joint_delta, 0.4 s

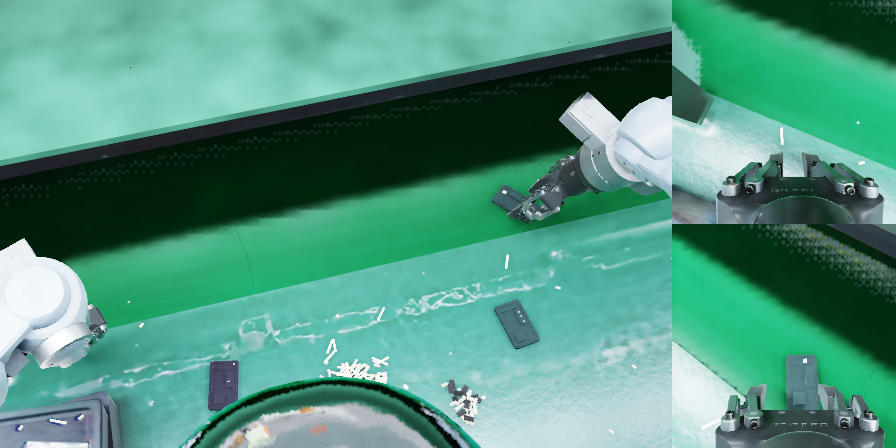R joints 27 31 -90 66 69 -24 -31, 587 -403 25, 33 27 -90, 63 -78 0, 56. L joints 16 -38 29 -104 -134 18 -81, 481 261 29, 26 11 -96, 42 -91 1, 21. Camera 14 3 1021, 51 -10 -85, -20 -98 0

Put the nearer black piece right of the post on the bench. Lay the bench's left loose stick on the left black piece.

R492522496458492517471499 L471506528527477493507498
